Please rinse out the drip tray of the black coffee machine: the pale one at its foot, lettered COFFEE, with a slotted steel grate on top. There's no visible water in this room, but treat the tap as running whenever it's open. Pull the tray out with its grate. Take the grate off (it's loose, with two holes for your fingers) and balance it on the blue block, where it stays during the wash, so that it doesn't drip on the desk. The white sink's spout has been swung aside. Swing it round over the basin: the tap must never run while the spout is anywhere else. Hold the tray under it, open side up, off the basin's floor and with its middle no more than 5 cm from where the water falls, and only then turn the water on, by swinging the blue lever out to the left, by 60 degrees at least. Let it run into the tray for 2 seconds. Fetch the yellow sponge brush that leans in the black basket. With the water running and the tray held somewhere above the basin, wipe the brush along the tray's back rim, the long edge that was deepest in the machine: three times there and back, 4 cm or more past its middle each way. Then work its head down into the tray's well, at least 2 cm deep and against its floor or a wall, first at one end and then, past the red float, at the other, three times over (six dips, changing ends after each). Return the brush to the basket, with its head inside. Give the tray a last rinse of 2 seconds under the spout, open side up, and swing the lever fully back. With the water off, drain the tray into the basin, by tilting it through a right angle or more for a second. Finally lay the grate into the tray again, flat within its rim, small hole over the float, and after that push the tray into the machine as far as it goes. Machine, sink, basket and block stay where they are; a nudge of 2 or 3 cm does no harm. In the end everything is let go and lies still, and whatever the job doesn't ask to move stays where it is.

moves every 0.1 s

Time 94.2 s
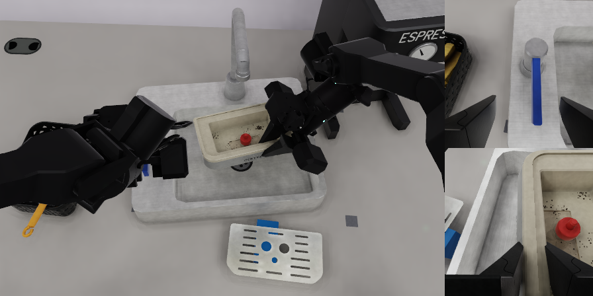C558 R516654342434572480475504597021 L460642333495580560600500508060

R499498500
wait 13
L499504502
L499509503
L497517506
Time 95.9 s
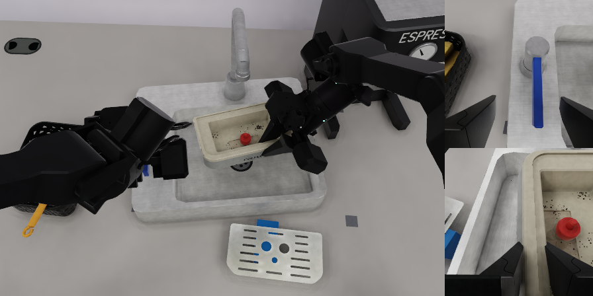C558 R516654342433572480475504597021 L460644334495580560600500508060

L496522508
L492521505500502501500
L490515502500505501500
L483509499499510500500
